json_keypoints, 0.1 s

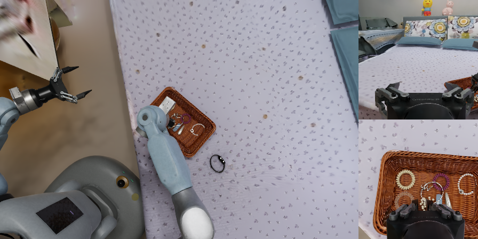R 536 14 56, 21 0 -98, 11 -99 2, 18. L 419 325 248, 92 -27 -29, -29 -96 0, 104. Camera 453 -126 1166, 10 9 -99, 68 -73 0
{"right": {"points": [511.2, 14.6, 173.2, 534.2, 33.1, 55.4, 538.3, -4.2, 56.3]}, "left": {"points": [308.9, 357.6, 282.7, 401.1, 265.5, 247.6, 436.7, 383.9, 248.2]}}

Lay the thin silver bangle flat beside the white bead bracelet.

{"right": {"points": [522.7, 16.1, 153.7, 545.8, 34.6, 35.9, 549.9, -2.8, 36.9]}}
